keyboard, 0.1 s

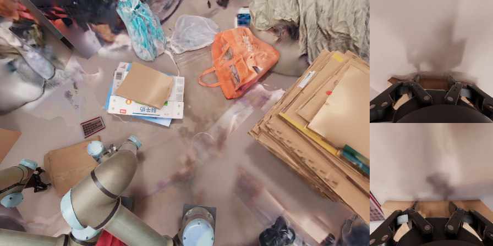R -585 1229 82, -31 95 -9, 30 0 -95, 87. L -921 1236 -37, 27 95 14, -46 0 89, 83. Camera 1255, -6 97 24, 100 6 0

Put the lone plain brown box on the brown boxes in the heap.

R> a2 s1 L> d1 r1
